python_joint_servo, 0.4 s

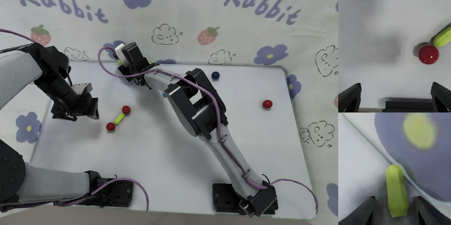R joints 41 155 116 3 -6 -5, 503 229 13, 53 61 -59, 75 -66 0, 41. L joints 17 97 66 -71 -2 11, 229 308 102, -22 -3 -98, 10 -99 1, 73. Camera 79 3 606, 33 3 -94, 4 -100 -2
right.servo_j([0.709, 2.703, 2.018, 0.050, -0.110, -0.079])
right.gripper.move(0.041)
left.servo_j([0.299, 1.700, 1.157, -1.246, -0.040, 0.196])
left.gripper.move(0.073)

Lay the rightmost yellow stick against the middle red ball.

right.servo_j([0.712, 2.712, 2.025, 0.060, -0.104, -0.085])
right.gripper.move(0.040)
